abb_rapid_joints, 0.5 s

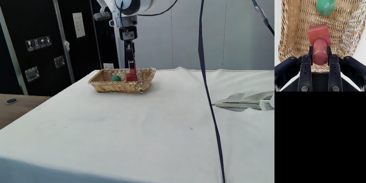R joints -14 25 -4 -114 0 139 -33, 576 -192 113, -1 -3 -100, 25 -97 2, 29. Camera 268 663 352, 30 -87 -38, -95 -29 -9
MoveAbsJ [-13.9,24.7,-4.2,-114.4,0.0,139.3,-33.1], vmax, fine, tool0;
g_MoveTo 29.2;

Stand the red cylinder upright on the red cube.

MoveAbsJ [-14.6,26.4,-3.7,-112.4,3.0,139.2,-36.0], vmax, fine, tool0;
g_MoveTo 0.3;
